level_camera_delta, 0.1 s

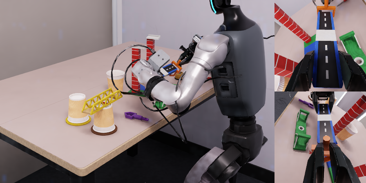R 172 450 1448, -71 29 -65, -69 -51 52, 9. L 76 464 1336, 35 37 86, 70 51 -50, 36. Camera 564, 0 37 93, 100 -1 0

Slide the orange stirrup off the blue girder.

R504499508499501500491 L500500500500500500488
